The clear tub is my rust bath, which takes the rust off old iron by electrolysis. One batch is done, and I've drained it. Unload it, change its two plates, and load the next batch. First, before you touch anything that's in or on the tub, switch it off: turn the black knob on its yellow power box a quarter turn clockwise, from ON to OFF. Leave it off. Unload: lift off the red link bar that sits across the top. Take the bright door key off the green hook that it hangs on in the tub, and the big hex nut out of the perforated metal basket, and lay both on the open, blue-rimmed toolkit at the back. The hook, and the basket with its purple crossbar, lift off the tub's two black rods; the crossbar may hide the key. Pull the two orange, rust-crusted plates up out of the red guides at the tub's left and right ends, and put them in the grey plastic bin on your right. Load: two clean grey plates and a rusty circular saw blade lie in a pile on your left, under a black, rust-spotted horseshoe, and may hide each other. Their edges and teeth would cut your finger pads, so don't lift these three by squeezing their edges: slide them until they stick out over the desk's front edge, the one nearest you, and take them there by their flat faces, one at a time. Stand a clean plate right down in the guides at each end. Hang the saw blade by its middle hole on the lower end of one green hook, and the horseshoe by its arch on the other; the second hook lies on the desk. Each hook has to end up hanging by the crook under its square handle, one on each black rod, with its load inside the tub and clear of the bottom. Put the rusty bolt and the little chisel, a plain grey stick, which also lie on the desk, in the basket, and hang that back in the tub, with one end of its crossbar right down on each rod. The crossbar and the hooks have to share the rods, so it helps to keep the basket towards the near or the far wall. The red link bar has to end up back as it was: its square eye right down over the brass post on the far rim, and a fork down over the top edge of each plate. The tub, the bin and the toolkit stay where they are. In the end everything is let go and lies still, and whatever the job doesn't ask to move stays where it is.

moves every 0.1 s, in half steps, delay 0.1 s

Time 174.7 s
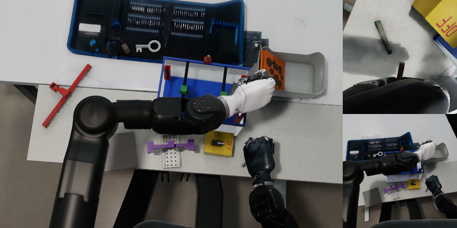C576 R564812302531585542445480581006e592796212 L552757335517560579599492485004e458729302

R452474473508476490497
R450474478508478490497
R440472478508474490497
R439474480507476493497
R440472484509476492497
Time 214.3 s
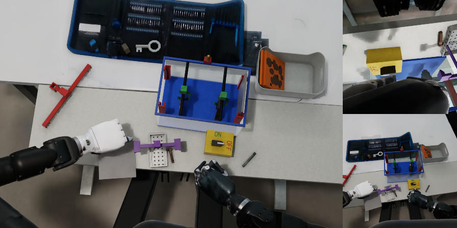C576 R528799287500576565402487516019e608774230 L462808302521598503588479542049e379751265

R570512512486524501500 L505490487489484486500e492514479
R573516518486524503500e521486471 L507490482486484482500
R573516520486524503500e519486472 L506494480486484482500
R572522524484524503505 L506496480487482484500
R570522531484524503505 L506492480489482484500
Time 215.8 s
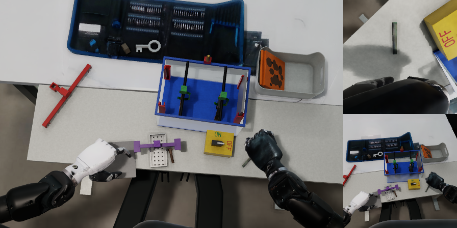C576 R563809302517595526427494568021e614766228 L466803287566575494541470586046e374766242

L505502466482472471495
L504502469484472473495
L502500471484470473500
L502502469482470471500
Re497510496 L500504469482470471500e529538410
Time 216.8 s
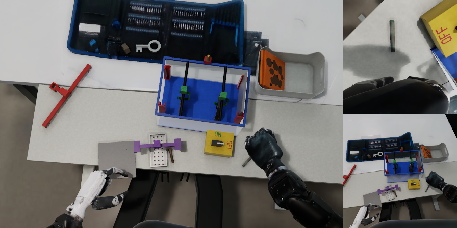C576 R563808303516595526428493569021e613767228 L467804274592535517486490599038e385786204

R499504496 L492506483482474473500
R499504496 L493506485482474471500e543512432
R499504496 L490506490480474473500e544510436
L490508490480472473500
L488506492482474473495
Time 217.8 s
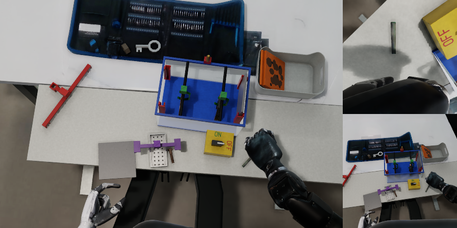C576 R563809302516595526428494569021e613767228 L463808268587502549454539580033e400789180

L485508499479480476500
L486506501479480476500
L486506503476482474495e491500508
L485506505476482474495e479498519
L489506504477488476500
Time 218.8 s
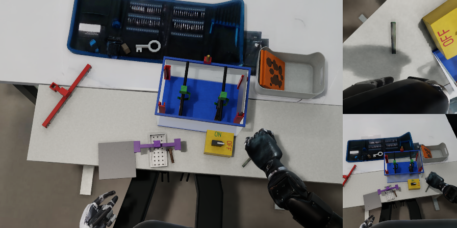C576 R563809302516595526428494569021e613767228 L458814267568493573468587538029e399788181

L492506510478494482500
L492500510487494488500
L492494512
L495496507e489498515
L497498505e488498513
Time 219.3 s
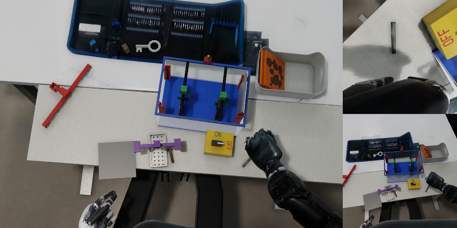C576 R563809302516595526428494569021e613767228 L457815267565495576475593527029e396788185

hold
L499498504
L497498505
L497498505
L497498505
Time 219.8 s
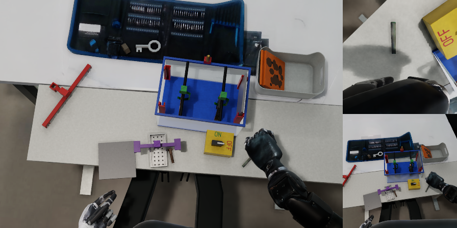C576 R563809302516595526428494569021e613767228 L457815268565495576475593528029e394788187

L497498505
L497498505
L498498502
hold
L498498502
L499498504
L497498505
L498498502
L493506504490496490500
L487514505479492478500
L484512511475492477500
L486508513473494477500
L486510521475496479500
L485514526476498482500
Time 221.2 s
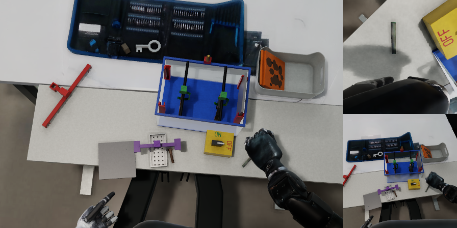C576 R563809302516595526428494569021e613767228 L456818268560500580494600504029e390786191

L486508523488498492500
L493502524
L498506519
L501508516
L501508516
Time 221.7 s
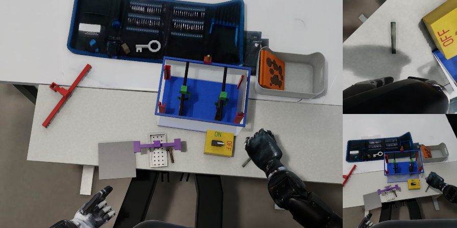C576 R563809302516595526428494569021e613767228 L453821272559504581499600496029e387786197

L503506516
L503506516
L505504513
L504500507
L505498503
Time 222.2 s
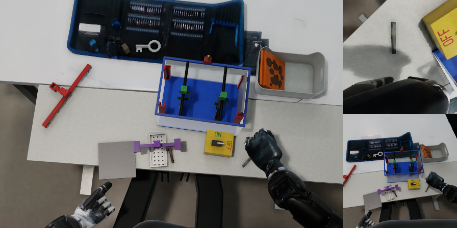C576 R563809302516595526428494569021e613767228 L453823275558504581498600496029e387787199

L504498501
L504498501
L504498501
L502498502e495498507
Le493496507
hold
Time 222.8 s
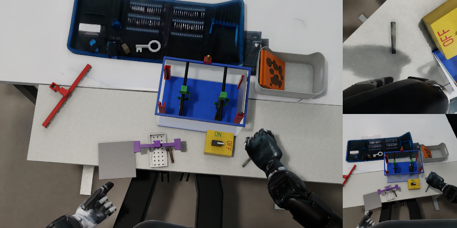C576 R563809302516595526427494569021e613768227 L454823275559503581500600496029e388788200

L498498502
L500498502
hold
R491508486 L506498517500502498500
R482514471 L511498534
R471524457 L510496541
R468530453 L509496535
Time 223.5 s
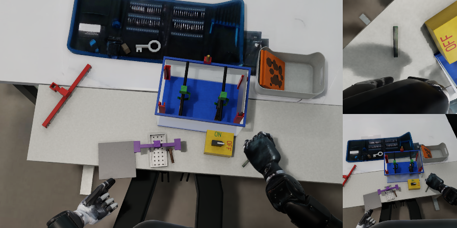C576 R562810299518595526428494569022e612769226 L455823278559503581501600496028e388789204

R471528459 L507498525
R483530475e483536475 L503500514500502502474
R492532489e483534477 L501500504500502500474e493496514
R494532493
R497526496
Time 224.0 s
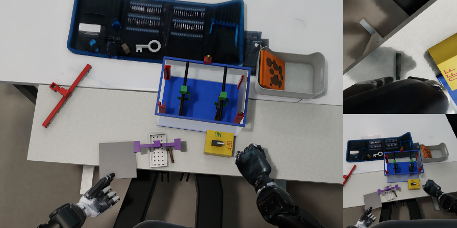C576 R557816293517595526427494568022e610776221 L456823282560502580501600497004e388790209

R498520498
R500518498
R500514498
R500512498498500500495
R498510498498500500495e492512491 Le492494512
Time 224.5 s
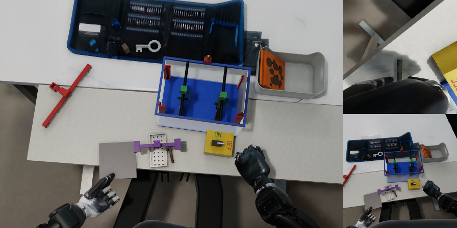C576 R557820293517595526428494569022e608778220 L456823282560502580501600497004e387790209

R498510498500500500490e492514489 Le490494512
R498510498500500502492
R500510498498500500485
R500508500500500500488
R500504500
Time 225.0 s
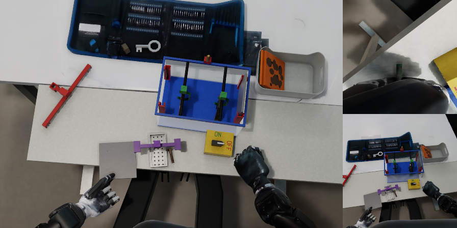C576 R557822293516595526427494569007e607780219 L456823282560502580501600497004e386789210

R500504500
hold
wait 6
R502482498 L500478498
R502460498 L499458496
R494446499508490500497 L500450498509494504500
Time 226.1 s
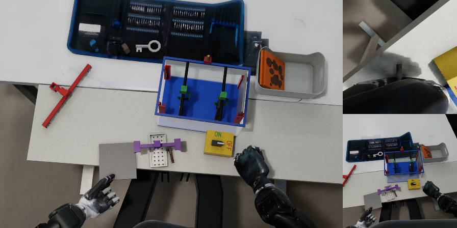C576 R557822292516596525428495569006e607780218 L456822281560504580501600495004e387789210

R486436503518478500497 L498450502518490509500
R474448493522472498497 L500464502525486511500
R463458487524470497497 L500478502529482512500
R445470479524470499497 L502486498525482511500
R435476472522470499497 L500486498523484512500
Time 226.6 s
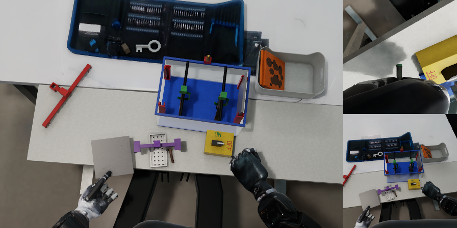C576 R551810292511590543416485552006e611776217 L455813283552494585488598515004e391792205

R450486476512480500497 L500488500516490509500e548524455
R447486480512482500497 L498488502514490509500e544520458
R433482481516478499497 L491484506519488512500
R426482476516476501497 L491484506519490512500
R424482479516478501497 L493482506519492514500
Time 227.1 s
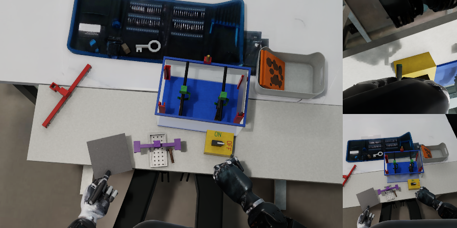C576 R538807287505582556407482533006e608779217 L453810284545485588474592529004e401798197

R423484481516478499497 L493478507519494514500e536512474
R418484480516478501497 L493478507517494515500e538512474
R444486487511486502497e471526510 L493484506512494508500
R443486491510486500497 L493482506512496510500
R431484492514482497497 L490476510516496517500
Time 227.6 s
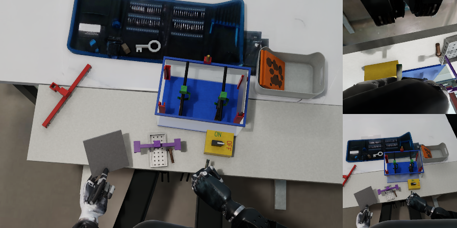C576 R523806283497575566403482517006e601786220 L452806285544479588462584539004e407800192

R418484490516478497497 L490472510518498517500e524508487
R442482498512486500497 L493480507512498510500e527506482
R443484501512486498497 L487480509513496512500
R431488504517480492497 L486472511516498519500
R424488505517478492497e462500563 L486468513517500521500
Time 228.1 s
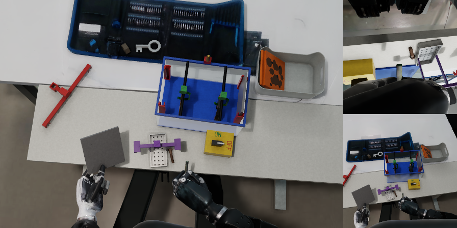C576 R508804282491568573401485501006e593790226 L449801287545475586451573547004e410800191

R423488514519476492497e462490573 L485462517519502525500
R423490522522474489497 L482456520522504528500e483498516
R443488520517480492497 L487464515517504521500e488498511
R455496521513482493497 L485462517517506521500
R462504526514482491497e483472557 L484452522520510529500
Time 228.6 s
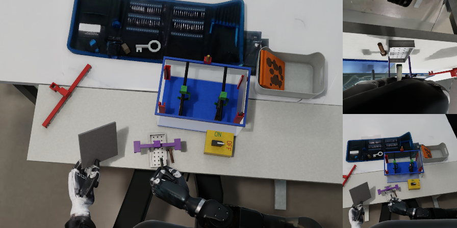C576 R493805285482560578402494482006e585790239 L446795291553475581439556557004e406800194

R478502521511490494497e491474547 L481444524523512534500
R488488511508494498497 L482444524522514536500
R496486503 L485446526520516537500
R498490500 L485444526521516534500
R498492500 L487444525521518534500e419438564
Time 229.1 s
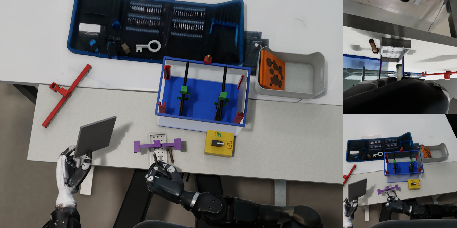C576 R489807288480557580403500476006e583786246 L442784296568481571435529571004e393793203

R498492500 L489448525517520535500e414424569
R498490500 L489448527517522535500
R498492500e503488514 L491450526517522533500
R498492500e503488514 L495452526517522533500
R501490504 L497454525517524533500e445404558
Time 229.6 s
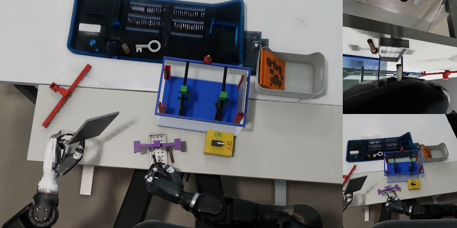C576 R489807288479556580403500475006e583786246 L440774302583494555445502584004e376776216

R501492504 L499456525517524531500e451400559
R500492502 L501458524515526534500
R500492502 L503460524515526532500
R500492500 L503460524517524531500
R500492500 L507462525517524531500
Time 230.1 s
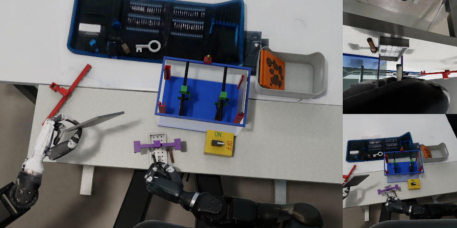C576 R489806288479556580403500475006e583785247 L441766308593513535467482593004e367756228

R500492500 L509462525516526529500
R500492500 L511462524518526529500
R500492500 L513464524518526529500
R500494502 L517466523518526529500
R500496502 L517464523520526527500
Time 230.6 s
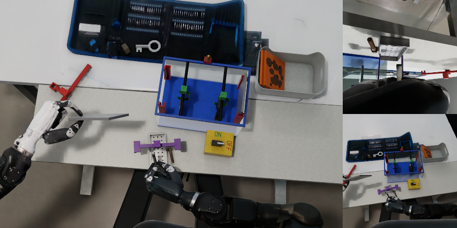C576 R489806288479556580403500475006e583785247 L444761313593534516496467594004e366745237

L519464523520526527500
L521466524520526527500
L523466524521526524500
L525466523523524524500
L529470523521524524500
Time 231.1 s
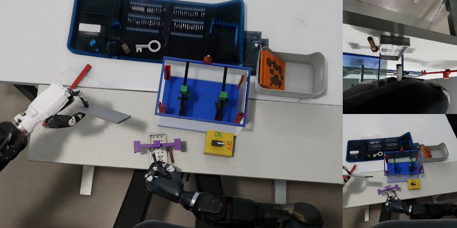C576 R489806288479556580403500475006e583785248 L448757317583556501527459587004e368742247

L531470520521526524500
L533470522523526522500
L533470522525526521500
L535474519525524521500
L537476519525524521500
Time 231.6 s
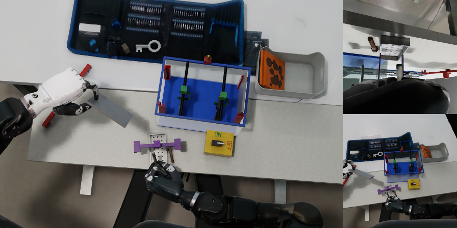C576 R489806288479556580403500475006e583785248 L454755321567574494555456571004e373743259

L536478517525524523500
L536478517525524523500
L538480517527522521500e539504553
L538482517527522521500e541504551
L540484514527522521500
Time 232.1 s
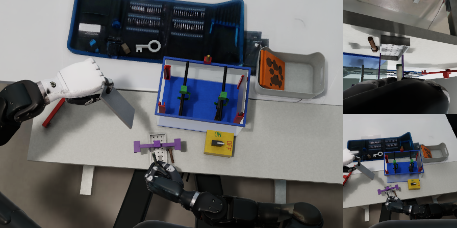C576 R489806289479556580403500475006e583785248 L461754324547588499577460550004e381743270

L540484514529522521500
L528486508518514510500
L524488507516510509500
L520494508519510512500
L522492508519512512500
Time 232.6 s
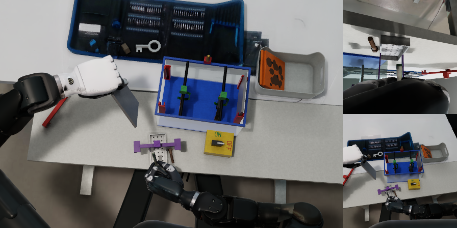C576 R489806289479556580403500475006e583785248 L467753327534593509588465533004e387742278

L517492505512508508500
L513490503512506508500
L512488508518506507500
L516490507518508509500e501448504
L515490505517510511500e505448505
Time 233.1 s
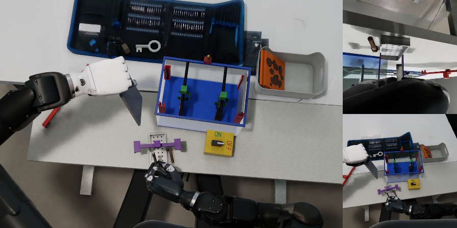C576 R489806289479556580403500475006e583785248 L472754328528595516592469523004e389736280

L509486506514506507500
L507482505509502502500
L502490502
L502494500
L502494500
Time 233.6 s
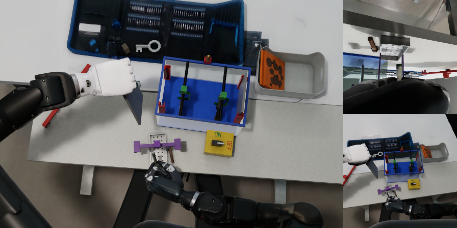C576 R489806289479556580403500475006e583785248 L473753328524595521594472518004e390730281

L502494500
L500494502
L500494502
L500494502
L500494502
L500494502
L502496500
hold
hold
L500496502
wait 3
L500496502
hold
hold
L511502504514506507500
L522502508528512515500
L534500505530516516500e520476516
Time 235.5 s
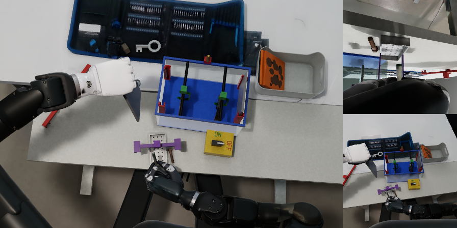C576 R489806289479556580403500475006e583785248 L473753330520594529596475515004e390729282

L539502502530518516500e522472516
L535500503532516516500
L535498503533514514500
L535502501533514512500
L533506499533514512500e514482509
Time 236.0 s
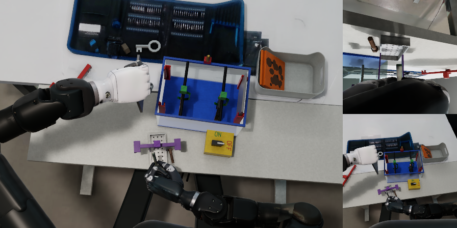C576 R489806289479556580403500475006e583785248 L480754332511584554599489497004e395726285

L537510503530512508500e521478512
L537508503526510509500
L535506501518508507500
L531508500507504503500
L523510503e521482512
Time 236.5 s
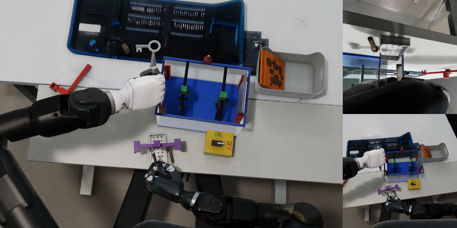C576 R489806289479556580403500475006e583785248 L487756333511570570599497487004e399724289

L519508504e518476509
L517504503
L519500502
L519506502
L517506505e516486507
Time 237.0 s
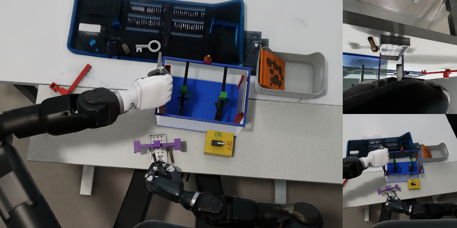C576 R489806289479556580403500475006e583785248 L491757334511570571599498487004e403722291

L511506502e511482504
L506500501
L504498499
hold
hold
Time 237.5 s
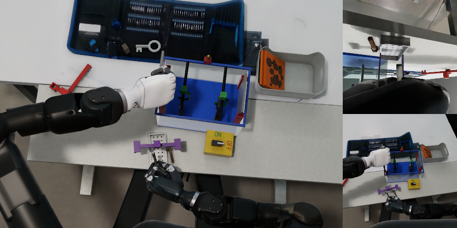C576 R489806289479556580403500475006e583785248 L493758335510570571599498488004e405720291

hold
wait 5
R499512516
R498524531
R499530537
R496524529
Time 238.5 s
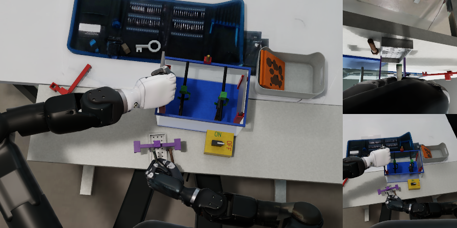C576 R489809292479556580403500475006e583785248 L493758335510570571599498487004e405720292

R494516522
R495516513
R496516509
R497516505
R496510501
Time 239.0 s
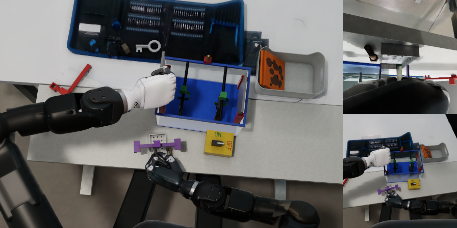C576 R489813296479556580403500475006e581785249 L493758335510570571599498487004e405720292

R498512498
R498514498
R498518498
R495514497
R497508496
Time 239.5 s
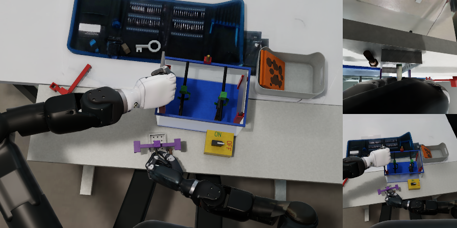C576 R489816297479556581403500475006e581786248 L493758335510570571599498487004e405720292

R497504496
R497502496500500502518
R497502496500500500518
R497502496500500500509
R497502496
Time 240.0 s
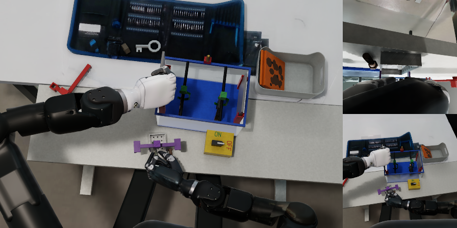C576 R489816297479555581403500475013e580787248 L493758335510570571599498487004e405720292

R497502496
R497504496
R497504496
R497502496
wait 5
L506502499
L512504498500498498500
L509504496
L505510497
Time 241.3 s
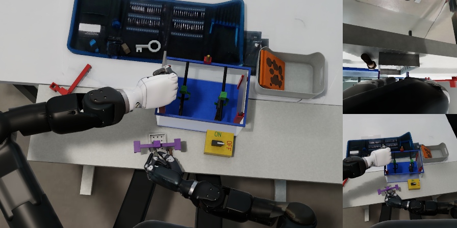C576 R489816297479555581403499475014e580787248 L494758335511570571599497488004e406720292

L502514498
L500514500
L498516500
L498516500
L498514500
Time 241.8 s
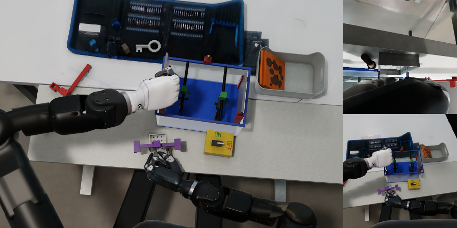C576 R489816297479555581403499475014e580787247 L495760335511570571599496488004e407721293

L498516498498498500500
L498518498494498501500e504494501
L498516498e504492501
L502512502496502503500
L503512504494502501500
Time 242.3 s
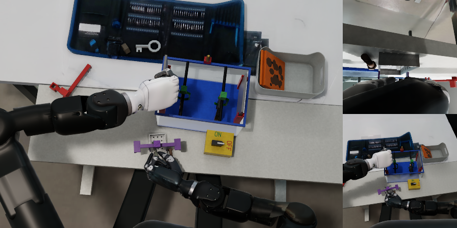C576 R489816297479555581403499475014e580787247 L495763335510572569599496489004e407722293

L503510504494500501500
L503512504494500501500
L503516504494500501500
L502514502
L502508500
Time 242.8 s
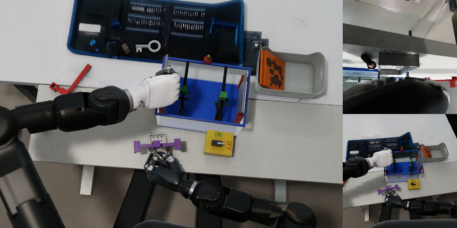C576 R489816297479555581403499475014e580787247 L495765336510575566599496490004e408722294

L502504498e504492501
Le504492501
hold
hold
hold
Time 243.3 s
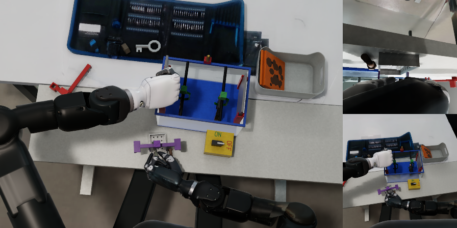C576 R489816297479555581403499475014e580787247 L495766336509575565599497490004e409722294

L500516502498500500500
L498530502
L500540502496502501500
L500544502
L500542502
L500536500
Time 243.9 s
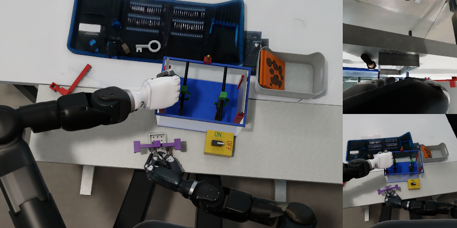C576 R489816297479555581403499475014e580787247 L496772336510576564599497489004e410725295

L500528500
L500522500
L500520500
L500518500
L500518500
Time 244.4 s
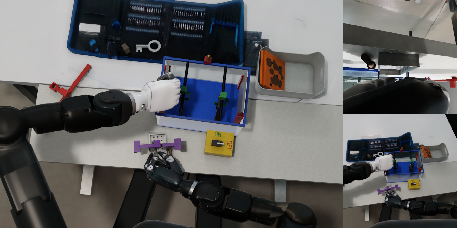C576 R489816297479555581403499475014e580787247 L496778336510577564599497489004e410728295

L500518500
L496516499498500502500
L498510498
L498506500
L498504500500500500524
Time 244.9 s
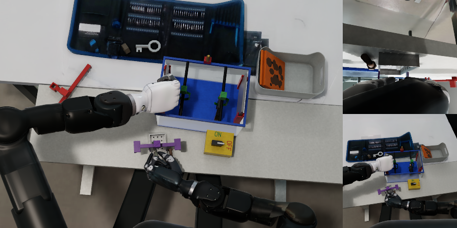C576 R489816297479555581403499475014e580787247 L496780336510577563599497489004e410730295

L498504500500500500524
L498504500500500500513
L498504500
L496504501
L496504501
